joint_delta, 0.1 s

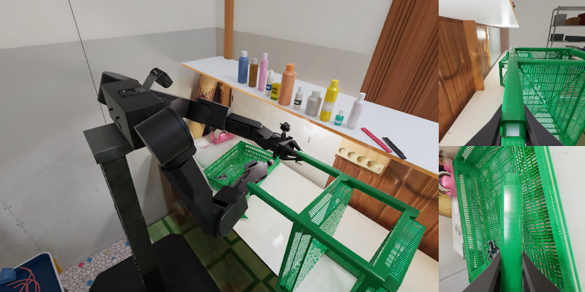R joints -17 10 19 -80 -55 -13 63, 466 -78 133, 33 62 -72, 4 -77 -64, 21. L joints 65 12 -84 47 61 -25 9, 471 -322 384, 9 -100 0, -100 -9 0, 21. Camera -181 -690 900, 49 66 -56, 80 -59 0

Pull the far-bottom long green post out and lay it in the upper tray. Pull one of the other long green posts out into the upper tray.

R458485556540533530512479 L501500499500500500500479
